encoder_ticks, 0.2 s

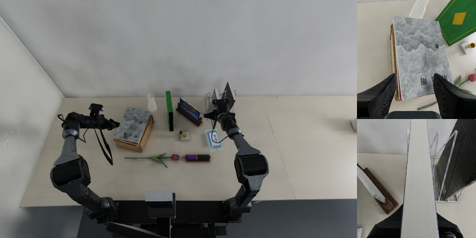R joints 5 102 -67 -4 13 8, 487 -259 170, 73 3 -68, 3 -100 -1, 12. L joints 19 99 -75 -42 62 57, 398 301 203, 41 -47 -78, -40 -86 30, 55. Camera -100 -24 1043, 53 -2 -85, -2 -100 1
2107,3204,1284,2000,2193,2136,12,2265,3172,1197,1567,2754,2700,55

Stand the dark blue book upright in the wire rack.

2104,3274,1215,2002,2169,2134,0,2265,3172,1197,1567,2754,2700,56
